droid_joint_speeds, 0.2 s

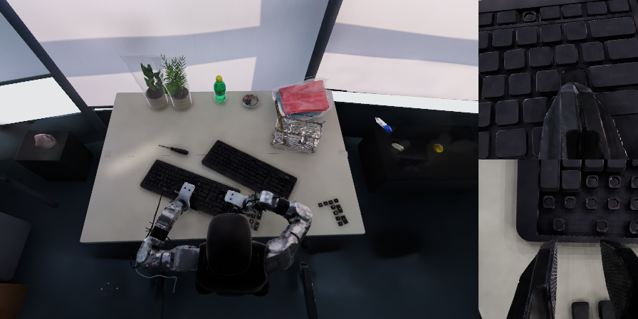R joints -54 -42 48 -26 73 74 -5, 230 -8 49, 18 50 -85, 94 -35 -1, 29. L joints -9 53 -11 -18 -46 48 -5, 305 169 23, 68 -34 -66, -47 -88 -3, 0. Camera -108 -10 1129, 46 -2 -89, -2 -100 1

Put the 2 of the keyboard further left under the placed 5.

[-0.24, 0.72, 0.04, 0.59, 0.11, 0.13, -0.42, 0.64, 0.02, 0.00, 0.00, -0.01, 0.03, -0.04, 0.01, 1.00]
